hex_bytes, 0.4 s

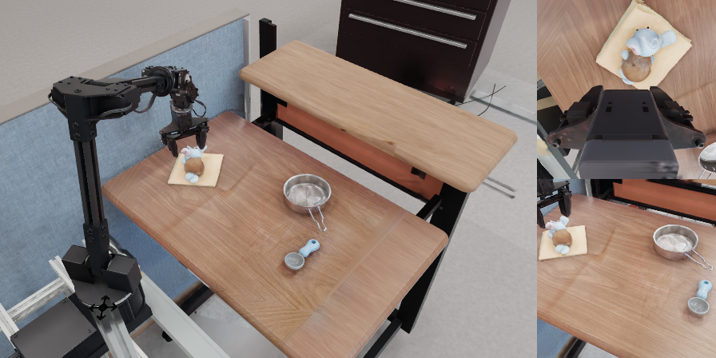R -170 630 753, -2 100 -2, 88 3 48, 50. Camera 729, 0 69 72, 100 0 0

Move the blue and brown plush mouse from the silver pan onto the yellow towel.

8017FF7E57FA806800176
